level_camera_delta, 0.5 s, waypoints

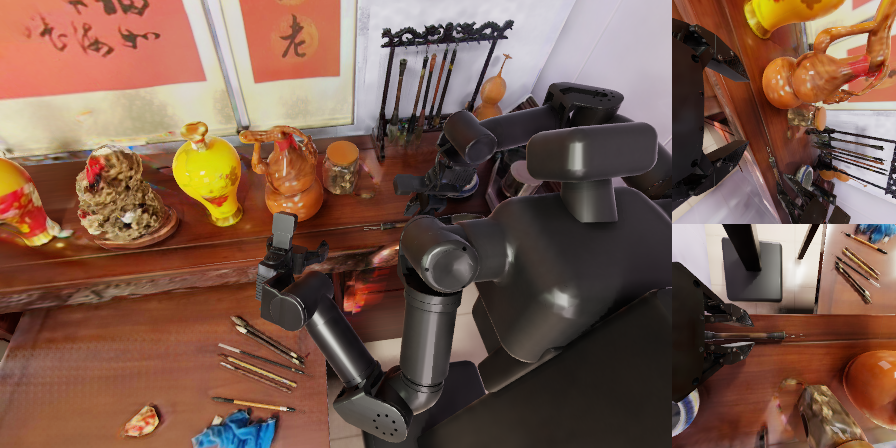R 224 879 658, -24 96 15, -10 -18 98, 31. L -83 821 550, 22 57 79, 97 -2 -25, 103. Camera 1173, 0 81 59, 100 0 0

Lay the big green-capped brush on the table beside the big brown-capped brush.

R498436550515518530501
